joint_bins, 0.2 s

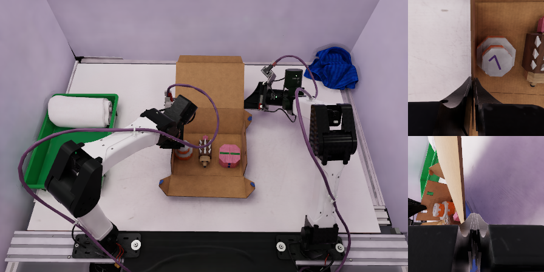R joints 4 128 84 8 -64 22, 481 -121 83, 31 92 -25, 46 -37 -81, 0. L joints -39 95 70 -42 -20 -32, 307 119 92, 51 4 -86, -3 -100 -7, 3. Camera -178 9 943, 52 1 -85, 1 -100 0

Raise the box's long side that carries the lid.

129 115 108 140 128 121 0 128 129 129 127 128 127 0
